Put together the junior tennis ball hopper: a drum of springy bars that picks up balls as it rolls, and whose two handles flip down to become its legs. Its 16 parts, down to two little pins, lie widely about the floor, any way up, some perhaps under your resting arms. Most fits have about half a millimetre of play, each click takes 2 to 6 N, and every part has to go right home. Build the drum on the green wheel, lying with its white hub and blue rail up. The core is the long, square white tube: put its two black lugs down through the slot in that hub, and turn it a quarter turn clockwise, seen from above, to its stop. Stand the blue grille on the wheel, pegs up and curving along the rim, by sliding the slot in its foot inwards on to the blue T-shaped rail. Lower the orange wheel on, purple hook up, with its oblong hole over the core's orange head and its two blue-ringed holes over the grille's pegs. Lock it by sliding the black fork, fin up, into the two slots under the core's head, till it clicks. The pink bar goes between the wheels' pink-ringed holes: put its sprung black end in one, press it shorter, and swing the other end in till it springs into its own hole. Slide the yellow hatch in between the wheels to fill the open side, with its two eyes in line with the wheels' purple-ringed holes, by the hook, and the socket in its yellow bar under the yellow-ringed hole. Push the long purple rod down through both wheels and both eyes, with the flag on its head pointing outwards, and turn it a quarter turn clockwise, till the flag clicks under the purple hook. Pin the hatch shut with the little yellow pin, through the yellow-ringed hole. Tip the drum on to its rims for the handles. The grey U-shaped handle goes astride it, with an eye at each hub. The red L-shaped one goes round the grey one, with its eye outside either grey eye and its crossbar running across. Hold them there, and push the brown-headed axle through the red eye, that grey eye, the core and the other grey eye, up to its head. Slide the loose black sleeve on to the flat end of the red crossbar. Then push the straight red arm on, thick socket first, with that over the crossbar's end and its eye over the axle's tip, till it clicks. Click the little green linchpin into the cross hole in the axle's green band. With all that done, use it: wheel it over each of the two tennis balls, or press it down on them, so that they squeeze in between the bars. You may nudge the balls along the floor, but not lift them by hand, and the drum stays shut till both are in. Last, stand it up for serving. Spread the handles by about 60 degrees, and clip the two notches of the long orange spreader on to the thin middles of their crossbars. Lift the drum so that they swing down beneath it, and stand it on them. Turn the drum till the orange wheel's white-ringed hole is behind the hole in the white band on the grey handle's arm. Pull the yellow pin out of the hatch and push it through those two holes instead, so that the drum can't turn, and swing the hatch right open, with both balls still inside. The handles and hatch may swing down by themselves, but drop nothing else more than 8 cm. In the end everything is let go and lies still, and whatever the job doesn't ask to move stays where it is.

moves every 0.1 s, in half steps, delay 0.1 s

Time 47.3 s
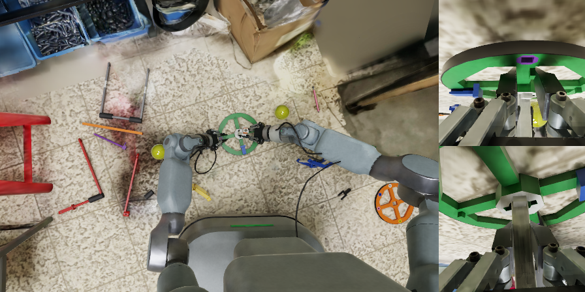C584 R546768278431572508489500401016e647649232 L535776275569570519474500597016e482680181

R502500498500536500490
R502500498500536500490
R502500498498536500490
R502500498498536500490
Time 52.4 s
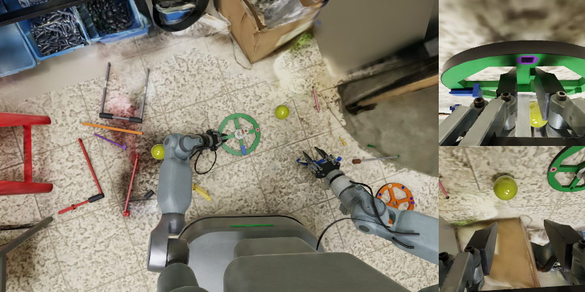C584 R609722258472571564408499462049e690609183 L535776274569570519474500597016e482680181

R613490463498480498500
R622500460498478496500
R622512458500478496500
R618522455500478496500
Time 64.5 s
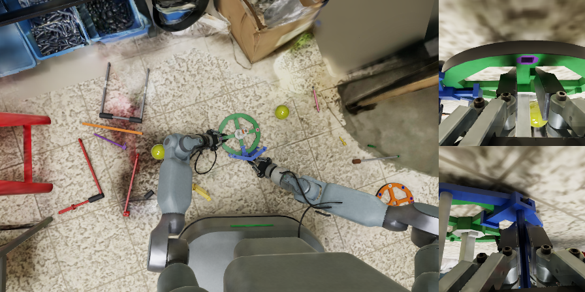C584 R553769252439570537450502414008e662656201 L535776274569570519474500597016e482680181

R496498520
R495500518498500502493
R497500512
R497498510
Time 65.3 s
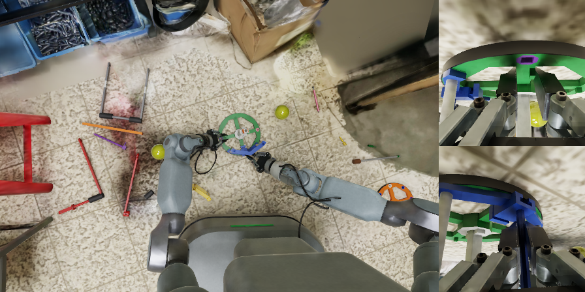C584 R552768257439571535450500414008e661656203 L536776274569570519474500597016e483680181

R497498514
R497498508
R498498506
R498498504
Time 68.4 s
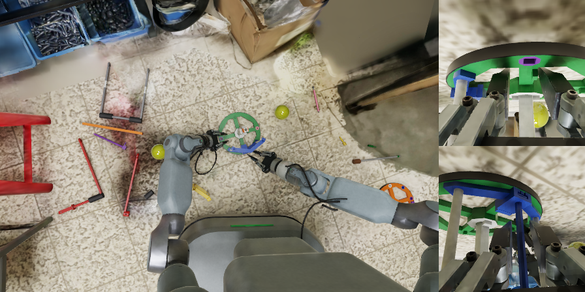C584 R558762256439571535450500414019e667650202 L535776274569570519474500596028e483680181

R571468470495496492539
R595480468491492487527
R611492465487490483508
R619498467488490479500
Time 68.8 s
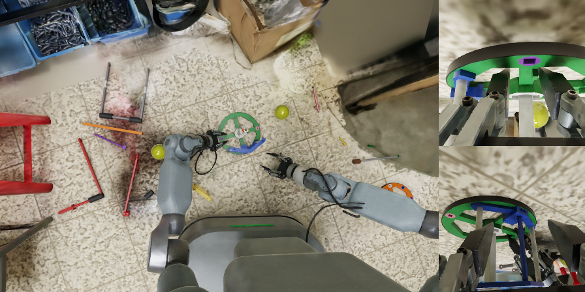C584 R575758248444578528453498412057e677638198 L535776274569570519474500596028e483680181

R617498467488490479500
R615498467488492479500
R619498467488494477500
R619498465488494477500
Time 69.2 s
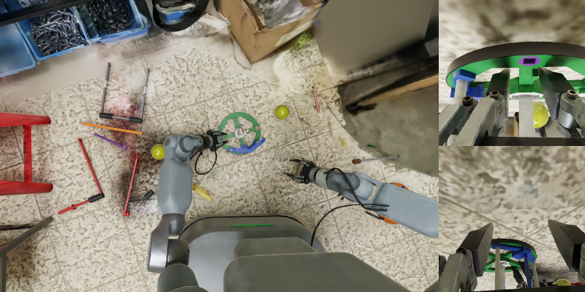C584 R600758240456588516458496409057e684625195 L535776274569570519474500596028e483680181

R619500467488494479500
R619500467488494477500
R623502470490496475500
R623500470490498475500
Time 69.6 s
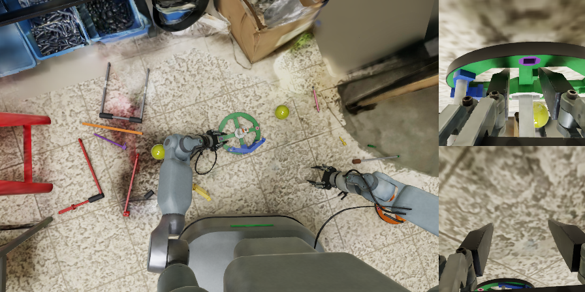C584 R625759232471596505462494408057e688615191 L535776274569570519474500596028e483680181

R625502466488498475500
R623502468488498475500
R625502468490500473500
R625500468490502473500
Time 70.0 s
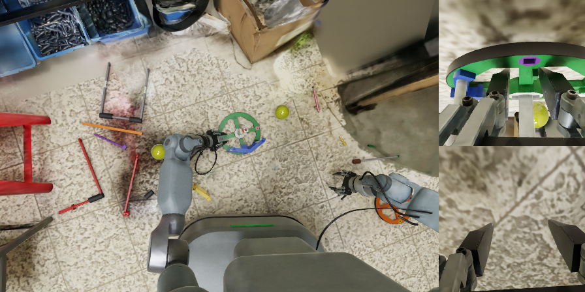C584 R654759224492600496462493408057e690608188 L535776274569570519474500596028e483680181

R625500464490502473500
R625500468492502473500
R625502464490502473500
R625502464490504473500
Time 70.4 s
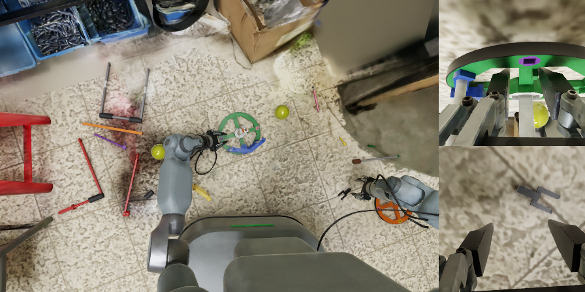C584 R676759217509599489460494409057e691605187 L535776274569570519474500596028e483680181

R627502462490504473500
R629500462490504473500
R627500462490506473500
R623502462492508473500
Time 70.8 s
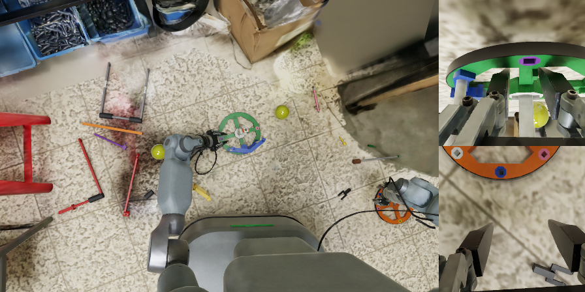C584 R702759209527594482456495410057e691606187 L535776274569570519474500596028e483680181

R625502462492508473500
R609506467492506477500
R592512473493504481500
R556518482497502490500
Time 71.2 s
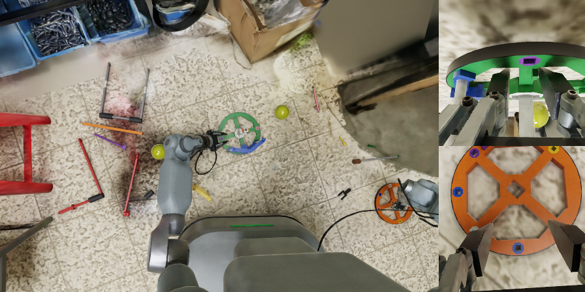C584 R725760202542587475451498413057e690610188 L535776274569570519474500596028e483680181

R529520488
R510520495
R508518495e494510524
R506510498e496502522
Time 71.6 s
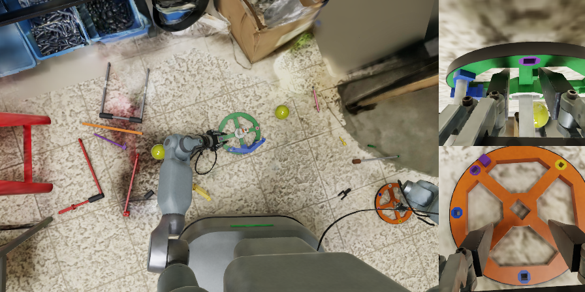C584 R730764199544586474450499413057e689614190 L535776274569570519474500596028e483680181

R506502504
R501500508
R498502504
R498502504
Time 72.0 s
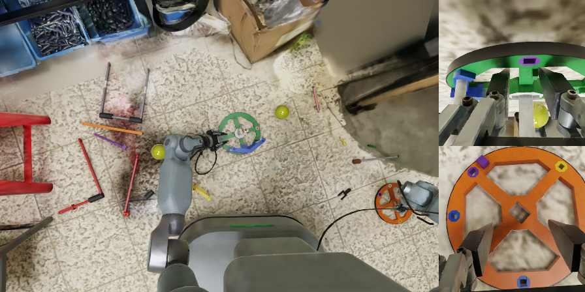C584 R731765199544586474451499413057e688615193 L535776274569570519474500596028e483680181

R498502504
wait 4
R508518497
R515532491
R517530485
R519522485
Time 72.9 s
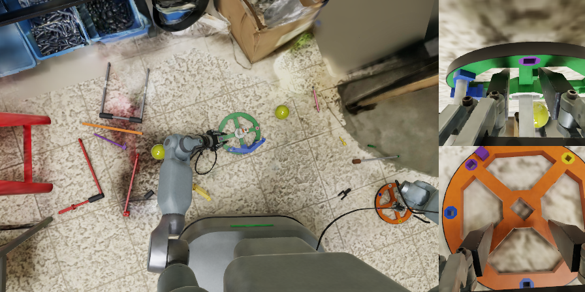C584 R732769199544586474451499413057e687618194 L535776274569570519474500596028e483680181

R513514491e492510519
R509512491e492508521
R512510497
R510510497
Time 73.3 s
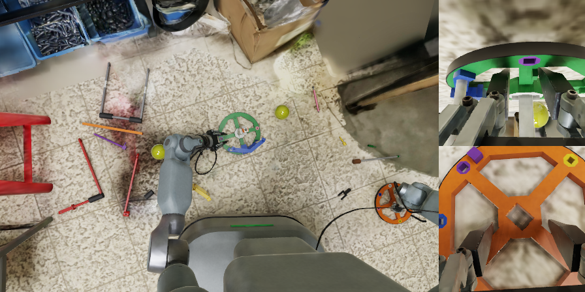C584 R734773198544586474451499413057e685621197 L535776274569570519474500596028e483680181

R510510495
R509512491
R509510493
R504504494500500500460
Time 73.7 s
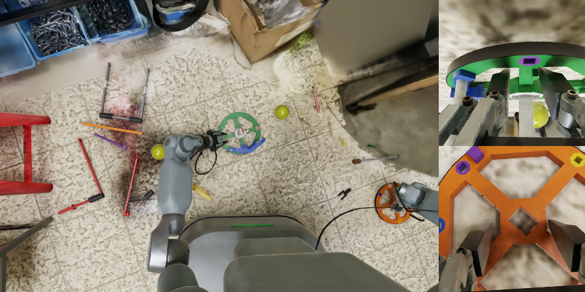C584 R736775197544586474451499413057e684623198 L535776274569570519474500596028e483680181

R502500496500500500460e497498514
R500500498500500500460e497496514
R500498500498500500460
R500498500500500500460
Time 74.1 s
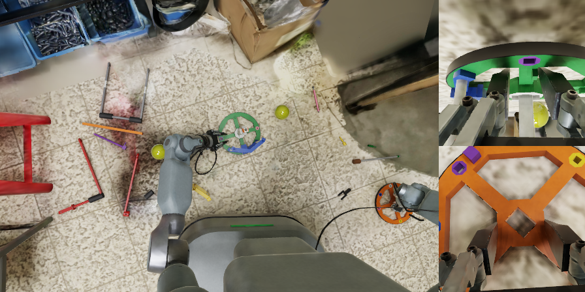C584 R736776197544586474451499413046e684624199 L535776274569570519474500596028e483680181

hold
R502500496
hold
hold
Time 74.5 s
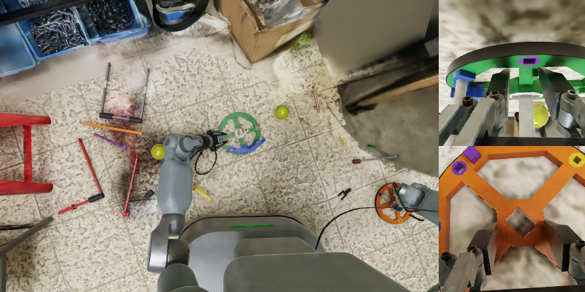C584 R736776196544586474451499413046e684624199 L535776274569570519474500596028e483680181

hold
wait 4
R500486500 L490490497
R500474500 L478478494
R502466498 L466472493
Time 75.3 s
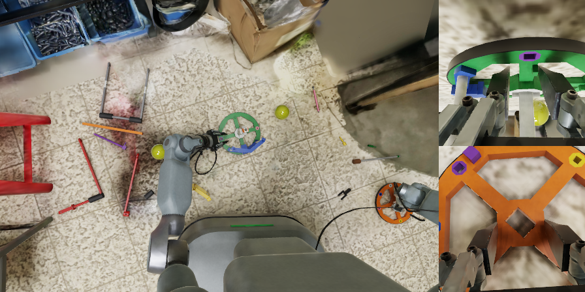C584 R736774197544586474451499413046e685622199 L535774274569570519474500597028e482680180

R498466498 L464472493
R473452508503510510490 L449464488501508512540
R453436516507522519490 L429458482502516524540
R431424535512532527490 L413452483505524539540
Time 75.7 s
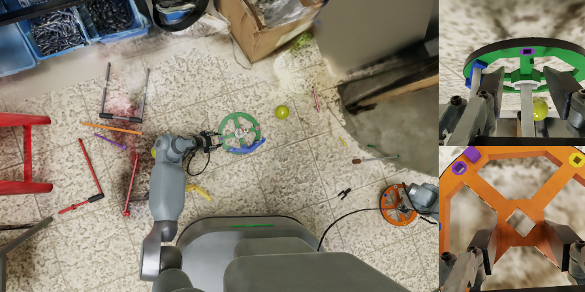C584 R733763197537589472444497417046e689610193 L523767271563576515479498598058e474678176

R408420545515538533490 L410452477504530546540
R404416548517540535490 L411448479506532549530
R406416547517540535490 L411450479506532551517
R408424547517540534490 L415452483504532548505e416456519
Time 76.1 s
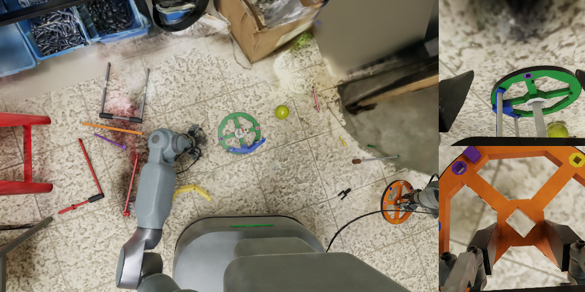C584 R716748204509596475426490434046e691596183 L505759267538592507499492600098e462673175

R408430549517540534490 L414454491504532546500e413450529
R408446547511540535490 L407458507508534547500
R408458545507542535490 L413462515510534545500
R408466545507542533490 L408464525510534545500
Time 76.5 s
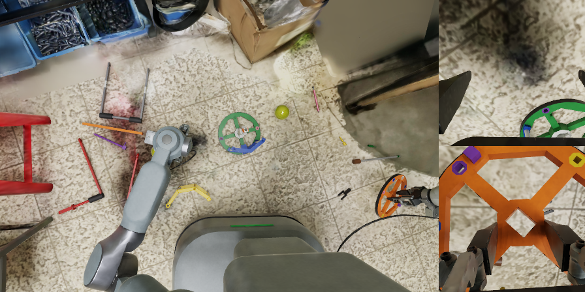C584 R693734215473596488412471462046e691589174 L482749267501600507528493596100e446663180

R410470541507544533490 L405464530510534545500e441448537
R403476538507544535490 L405464532510534547500e443446536
R403478536505542535490 L405466534512534547500
R401484536499542534490 L425476536511534543500
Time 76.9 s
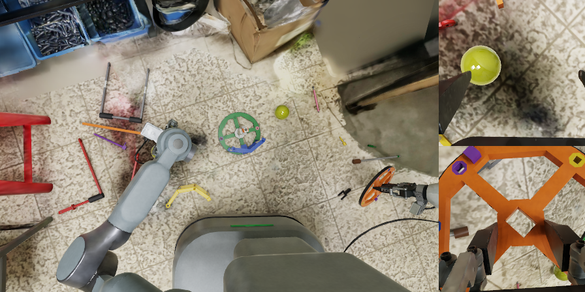C584 R676729223451587504413452487046e691588174 L464743273473595518549498587100e438656185

R399490538495544532490 L435480539511534543500
R391496537491544531490 L450488546513534541500
R387496535491544533490 L458494549513536539500
R385498537491544533490 L464498553511538539500
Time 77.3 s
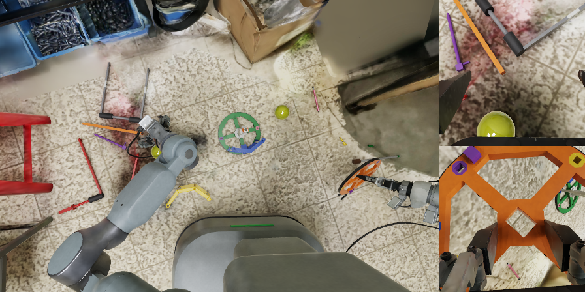C584 R655727234437574523428433517046e691590176 L452738283452580537569508572100e435653188

R385498537489544531490 L463498555513538541500
R381498537484544529490 L474498552513536541500
R375500536478542528490 L482502545511534541500
R370498540478542528490 L503500542511536537500
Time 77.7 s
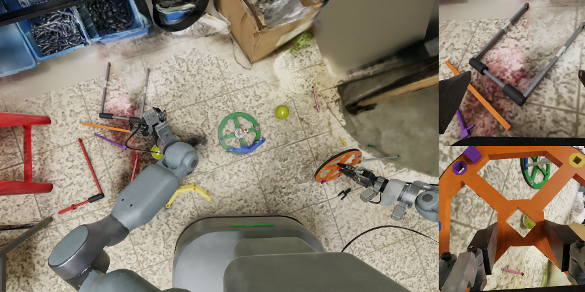C584 R633727244434563540455423545046e692595181 L446736295444559559582525552100e435652190

R370496542478542528490 L515500537511538535500
R370498540472540524490e494548522 L531498535513542533500e508510499
R370500540468540522490e492556519 L544498532513542533500e510512499
R366492547466540519490 L550502522511542535500
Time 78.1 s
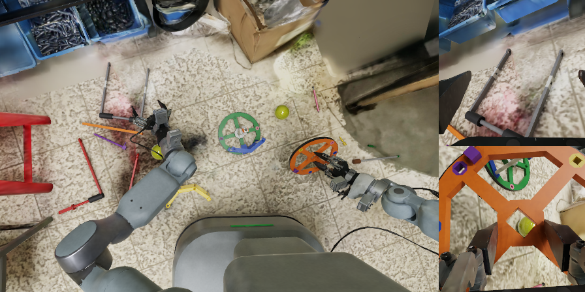C584 R610728254439561550487430570046e690604189 L452733305453537580585542530100e436654192

R364494543465534517490 L554500524511542535500
R368488550465534517490 L557494517511542533500
R371488554465534515490 L564492507512542531500
R371486552461530509490 L573494488510544531500
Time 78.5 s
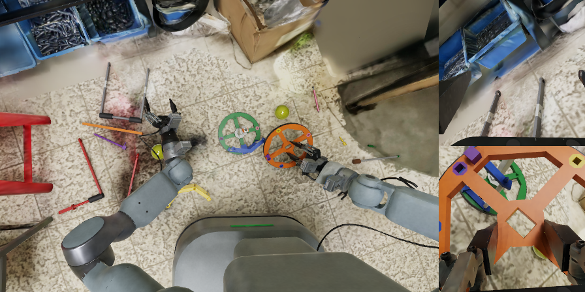C584 R585730263447570548518453587046e686618198 L465731309475519595579561509100e437655193

R373484552457528505490e440594569 L580492476510546529500
R373478558457526505490e424594576 L589490463510548529500e487488489
R375480560455528506490 L594488459510548529500e485486489
R407492553468522503490 L588496449508546529500
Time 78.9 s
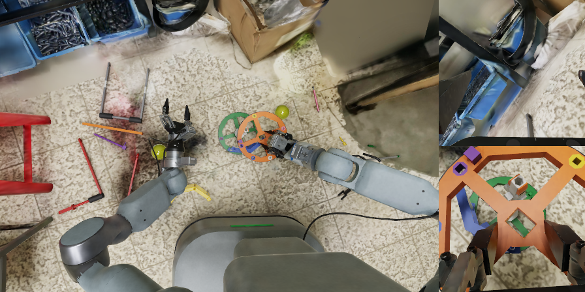C584 R559729272453583532539487591046e673634214 L485728304507508599563577490100e436652194

R438500549480516500490e437476607 L589496445508546529500
R480522522490508497490 L580504430506546525500
R497524516 L573510418506546523500
R506526500e492484519 L564522401504546522500
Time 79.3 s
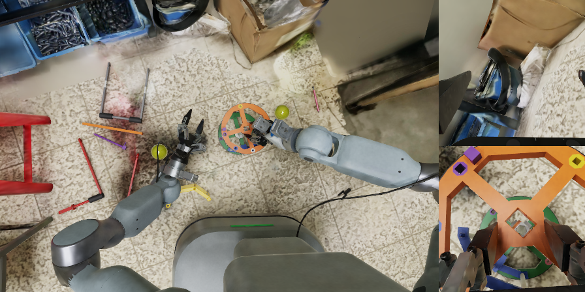C584 R548730279456586525548499588046e661635232 L506728288543506590538589476100e432648194

R498520498e490478525 L559526394502544520500
R500508502 L555528390502544520500e485484485
L557528390502544520500e487486487
Re494476522 L553528392502542520500
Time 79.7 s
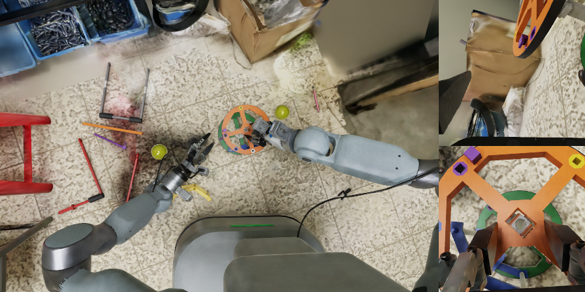C584 R548733279456586525547499588046e660632234 L518732268567511573517594470100e429645193

R498498504e492468529 L557526390502544520500
R500498504 L531514438501526510500
L505502486500506502500
L496500502
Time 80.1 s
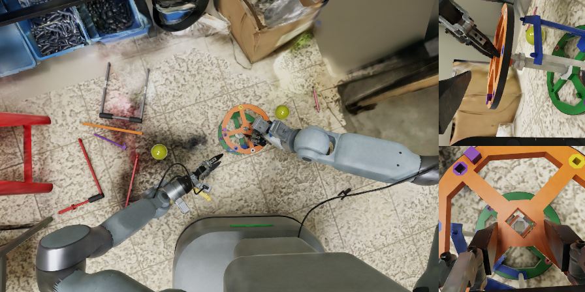C584 R548733279455586525547499588046e660629237 L527736252581518556500595469100e428643193

hold
L496502500
L496502500
hold
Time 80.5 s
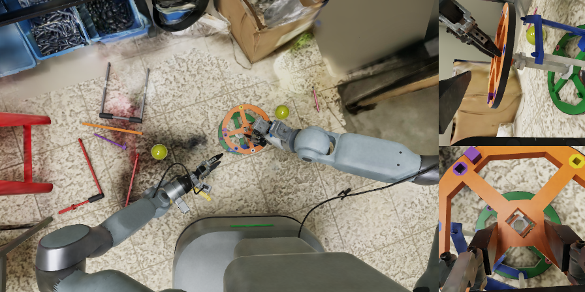C584 R548733279455586525548499588046e660629237 L527736252581518556500595469100e428643193

hold
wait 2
R500502500
R500506498
R502506498e495488512
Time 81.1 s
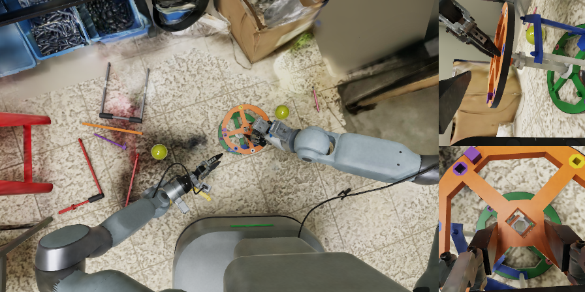C584 R548733279455586525548499588046e659628238 L527736252581518556500595469100e428643193

R502506500e495488512
R504502502
hold
hold
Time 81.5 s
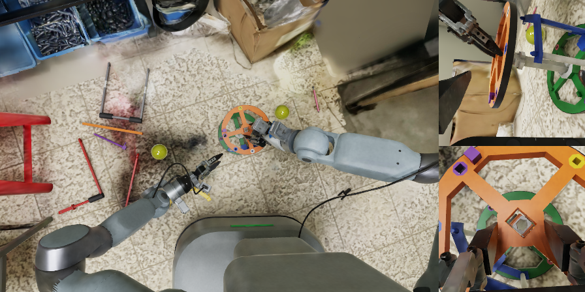C584 R548734279455586525547499588046e659627239 L527736252581518556500595469100e428643193

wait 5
R502500502
R502500504
Re495486512
Re495486512
R500506500
R498510498
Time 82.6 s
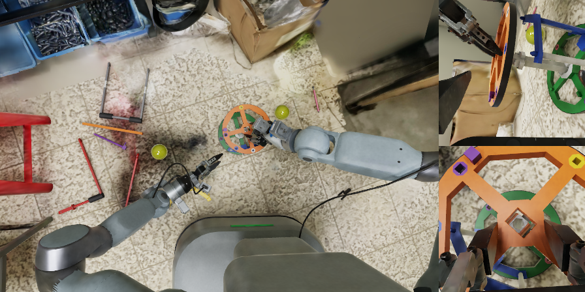C584 R548734279455586525548499588046e658625241 L527736252581518556500595469100e428643193

R498512498
R498514496e486486519
R498514496e484482521
R504518496
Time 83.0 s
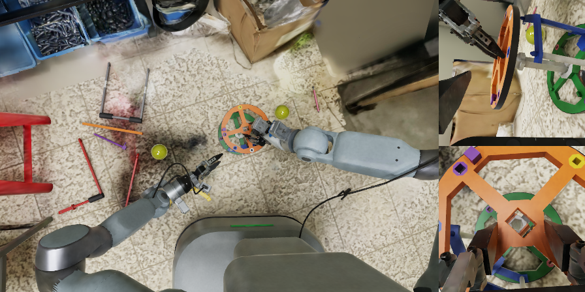C584 R547735280454585526548499588046e657624242 L527736252581518556500595469100e428643193

R506520496498498498490
R508524495
R511528493
R513530491e487496513
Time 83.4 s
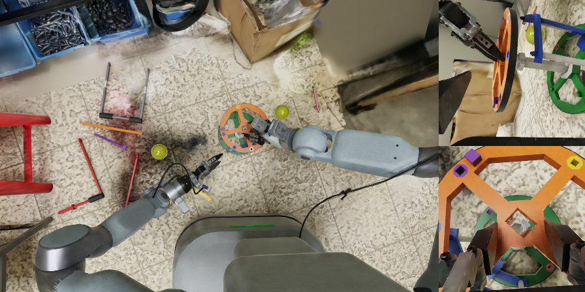C584 R546735281453585526547499588046e656623244 L527736252581518556500595469100e428643193

R515530487496500494490e489494511
R500500500500500500490
R500500500
R504504498
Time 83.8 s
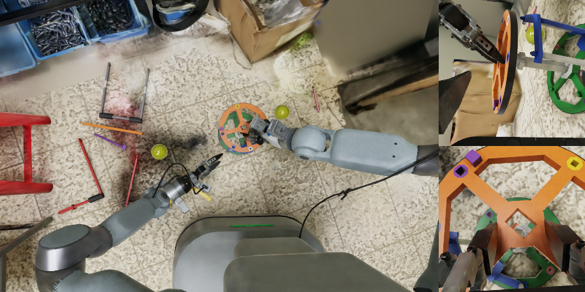C584 R546736281453584526547499588046e655622245 L527736252581518556500595469100e428643193

R498504496
R498504496
R498500496
R500496498
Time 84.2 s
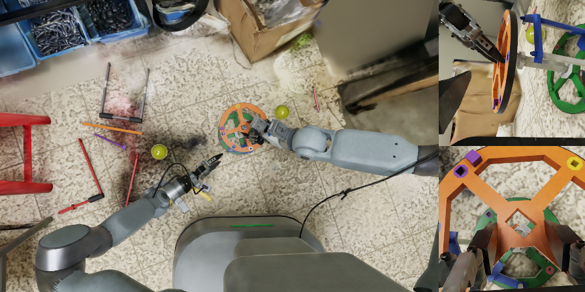C584 R546736281453584526547499588046e655622245 L527736252581518556500595469100e428643193

R504494494500502502490
R509494491502502504490
R511494489502502504490
R507494485502502504490
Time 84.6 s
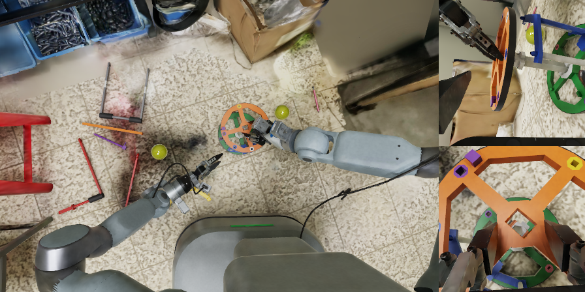C584 R547735280452583527548499588046e657622244 L527736252581518556500595469100e428643193

R503498490
R498502494
R498504498
R498504500
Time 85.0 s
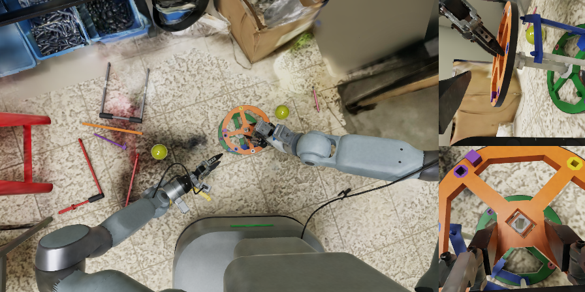C584 R548735279451582528549499587046e658622242 L527736252581518556500595469100e428643193

hold
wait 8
R498500502
hold
hold
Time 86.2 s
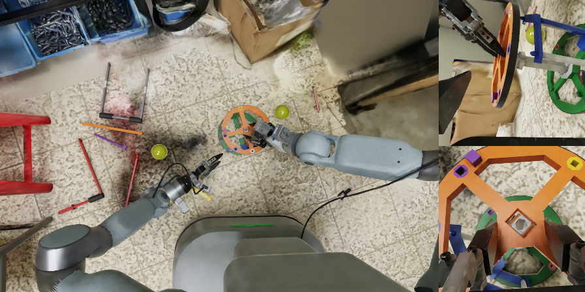C584 R548735279451582528549499587046e658622242 L527736252581518556500595469100e428643193

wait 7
R500502500
hold
R500502500
R500502500
R500504500
R500504500
R500504500
R500504500
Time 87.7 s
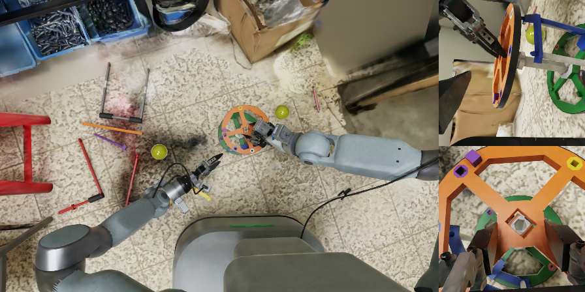C584 R548736279451582528549499587046e658623242 L527736252581518556500595469100e428643193

R500504498
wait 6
R500504500
R500508500
R502510500
R502508500502498500490
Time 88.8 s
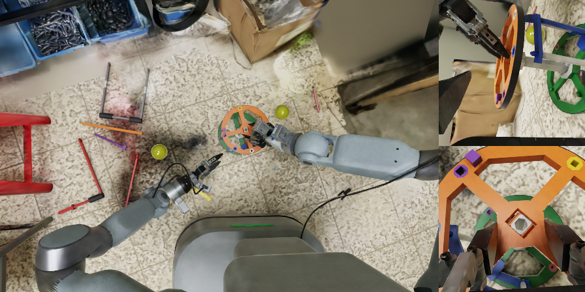C584 R548737279451582528549499587046e657623242 L527736252581518556500595469100e428643193

R502508500
R502510498
R500510500
R500508500
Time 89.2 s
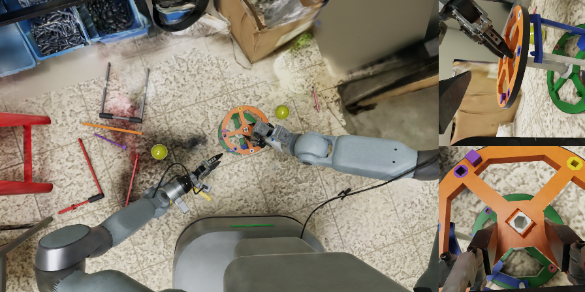C584 R548739279450582529548498588046e657624242 L527736252581518556500595469100e428643193

R500504500
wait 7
R500504500
R500506500
R500506500
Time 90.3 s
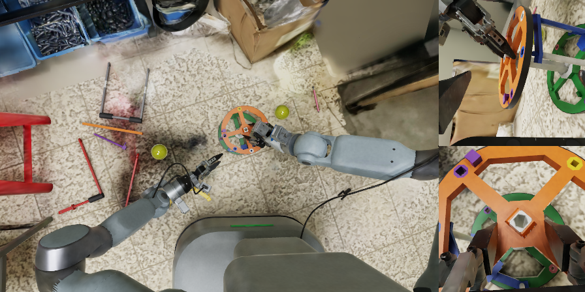C584 R548740279450582529548498588046e656625242 L527736252581518556500595469100e428643193

R500504500500498500490
R500504500
R502506500
R500506500
